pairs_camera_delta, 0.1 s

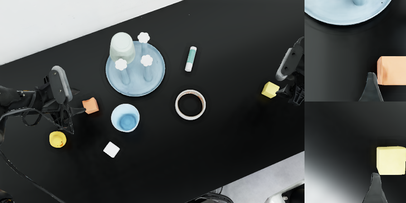R 367 -46 713, -17 13 98, 51 -84 20, 50. L -204 0 712, 56 -1 83, 35 91 -23, 49. Camera 765, 0 -25 -97

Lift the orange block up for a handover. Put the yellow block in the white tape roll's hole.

R: position x=-1 y=+1 z=+7 rotation rx=+0.0 ry=+0.0 rz=+0.0 grip=-1 | L: position x=+3 y=+2 z=+5 rotation rx=-0.2 ry=+0.4 rz=+0.2 grip=-1
